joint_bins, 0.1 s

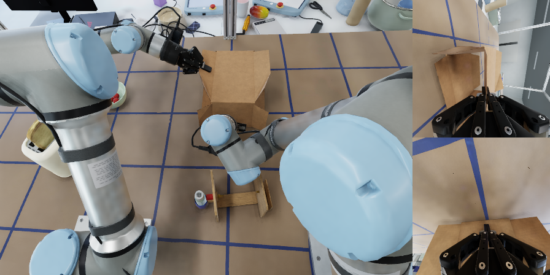R joints 127 -60 121 -178 -116 -139, 474 -5 38, 57 -12 -81, 19 98 -1, 1. L joints -84 -126 -85 -91 30 36, 637 79 157, -17 -89 -42, -7 -42 91, 3. Camera 1 -2 775, 49 10 -87, 6 -100 -8

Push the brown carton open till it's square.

128 128 128 128 128 128 1 128 128 128 128 128 128 0
